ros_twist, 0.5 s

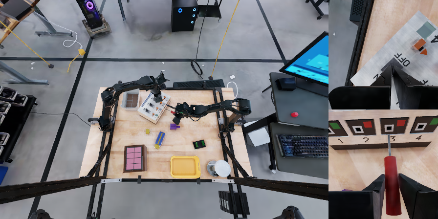R 106 -65 70, 32 56 -77, 87 -49 0, 18. L 251 63 127, 25 -24 -94, -94 -28 -17, 0. Camera -296 20 1054, 40 0 -91, 1 -100 0

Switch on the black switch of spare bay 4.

right_twist: {linear: {x: 0.000, y: 0.000, z: 0.000}, angular: {x: 0.00, y: 0.00, z: 0.00}}
right_gripper: {position: 0.004}
left_twist: {linear: {x: -0.002, y: -0.006, z: 0.066}, angular: {x: 0.00, y: 0.00, z: 0.00}}
left_gripper: {position: 0.000}
